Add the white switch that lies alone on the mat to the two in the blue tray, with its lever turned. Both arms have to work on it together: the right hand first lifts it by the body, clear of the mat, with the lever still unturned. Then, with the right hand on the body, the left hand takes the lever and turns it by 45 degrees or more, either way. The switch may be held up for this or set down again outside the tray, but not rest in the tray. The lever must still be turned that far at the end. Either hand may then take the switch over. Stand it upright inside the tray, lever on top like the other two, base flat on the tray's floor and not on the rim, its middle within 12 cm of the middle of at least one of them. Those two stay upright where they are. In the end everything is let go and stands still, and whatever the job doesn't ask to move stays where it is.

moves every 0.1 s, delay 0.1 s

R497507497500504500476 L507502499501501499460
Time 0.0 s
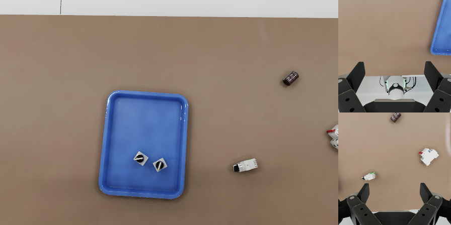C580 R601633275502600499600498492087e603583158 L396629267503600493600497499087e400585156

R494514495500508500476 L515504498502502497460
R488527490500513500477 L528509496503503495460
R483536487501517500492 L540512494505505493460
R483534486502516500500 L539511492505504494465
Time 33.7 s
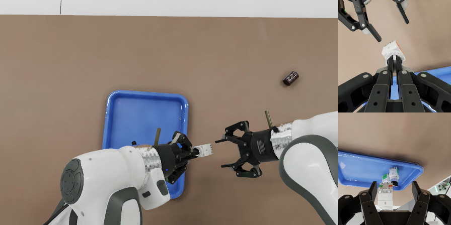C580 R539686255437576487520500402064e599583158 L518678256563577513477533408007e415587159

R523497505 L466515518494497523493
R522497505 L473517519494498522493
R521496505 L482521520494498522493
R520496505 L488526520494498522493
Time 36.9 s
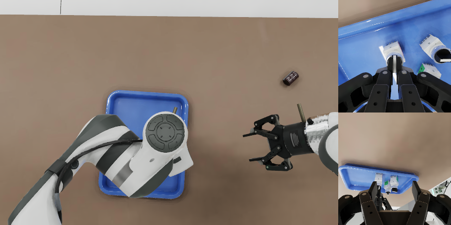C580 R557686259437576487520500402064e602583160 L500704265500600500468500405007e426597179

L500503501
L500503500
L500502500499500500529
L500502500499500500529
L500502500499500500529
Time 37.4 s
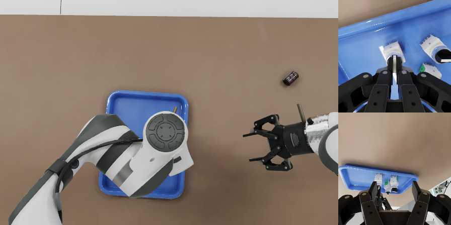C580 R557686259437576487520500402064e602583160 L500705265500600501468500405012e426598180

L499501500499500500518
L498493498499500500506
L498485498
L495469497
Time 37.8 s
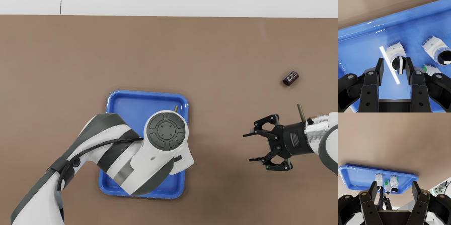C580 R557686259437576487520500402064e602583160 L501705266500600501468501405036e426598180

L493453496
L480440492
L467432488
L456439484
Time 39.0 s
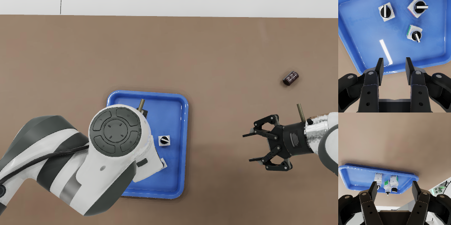C580 R557686259437576487520500402064e602583159 L481678265498600503470502405036e415589166

L480486479496502498500
L482488480497502497500
L484489480497502497500
L484489480497502497500
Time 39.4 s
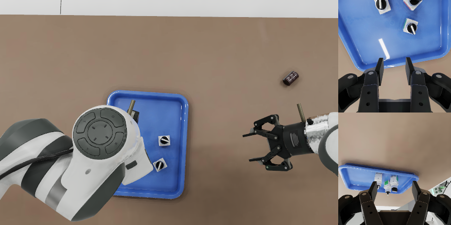C580 R557686259437576487520500402064e602583159 L476676264498600502470502405036e413588163

L484489480497502498500
L486489481497503498500
L486489481497503498500
L486489481497502497500
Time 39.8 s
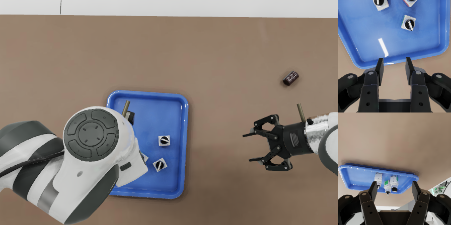C580 R557686259437576487520500402064e602583159 L474675263498600502470501405036e412587162

L487491481497502497500
L489492482497502497500
L491493482497502498500
L492493482497502498500
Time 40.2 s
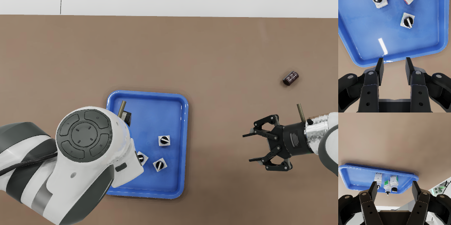C580 R557686259437576487520500402064e602583159 L472674263498600502470501405036e411587161

L493493482497502498500
L493493482497502498500
L494493485498502498500
L495495489
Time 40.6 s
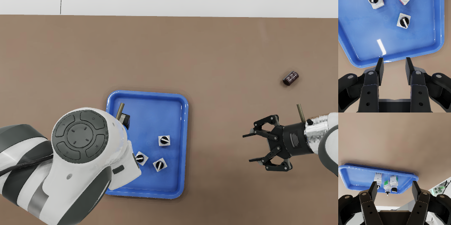C580 R557686259437576487520500402064e602583159 L471673261499600500469500405036e411586159

L498497494
L500500497
L502502500
L503503502
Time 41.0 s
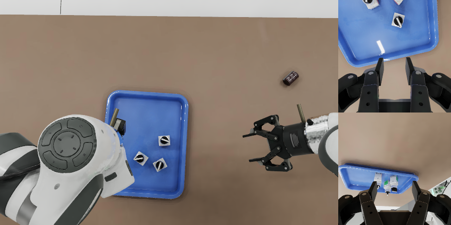C580 R557686259437576487520500402064e602583159 L470672258500600500468500405036e409585156

L503502503
L502501504
L502501504
L502501504
L502501504
L503501504
L503500504
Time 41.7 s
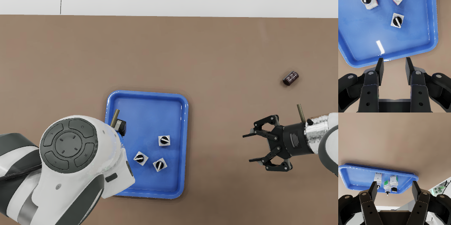C580 R557686259437576487520500402064e602583159 L470672258499600500468499405036e409585156

L503499504
L502499504
L502499503
hold
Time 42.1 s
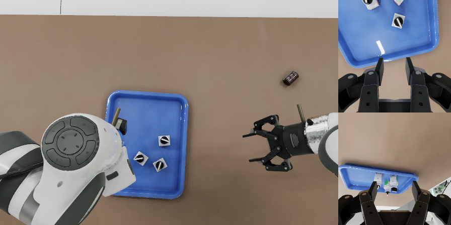C580 R557686259437576487520500402064e602583159 L470672258500600500468499405036e409586157

hold
hold
hold
hold
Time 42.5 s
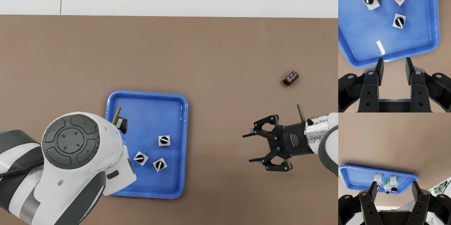C580 R557686259437576487520500402064e602583159 L471672259500600500468500405036e410586157

hold
hold
hold
hold
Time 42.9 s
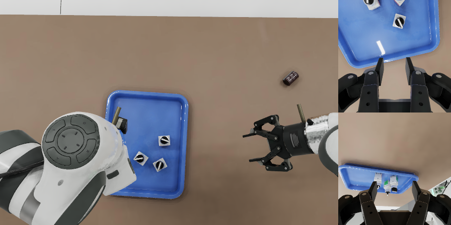C580 R557686259437576487520500402064e602583159 L471672259500600500468500405036e410586157

hold
hold
hold
hold
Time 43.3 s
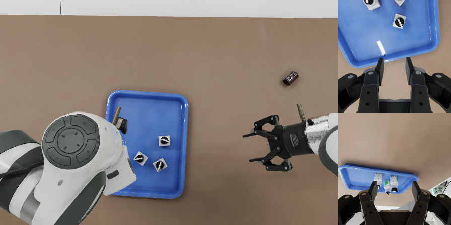C580 R557686259437576487520500402064e602583159 L471672259500600500468500405036e410586157

hold
hold
hold
hold
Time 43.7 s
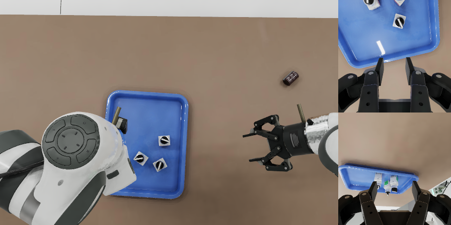C580 R557686259437576487520500402064e602583159 L471672259500600500468500405036e410586157

done
